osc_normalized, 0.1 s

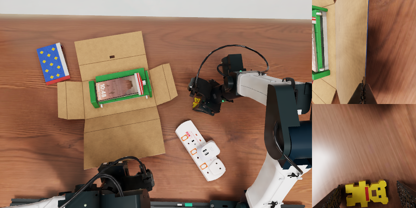R 365 -142 14, 13 50 -86, 97 -26 -1, 61. L 125 100 106, 64 -12 -76, -77 -17 -62, 3. Camera 43 1 750, 39 1 -92, 2 -100 -1

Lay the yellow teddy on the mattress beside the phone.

[-0.003, -0.007, -0.006, -0.002, -0.001, -0.005, -0.10, 0.000, 0.000, 0.000, 0.000, 0.000, 0.000, 1.00]
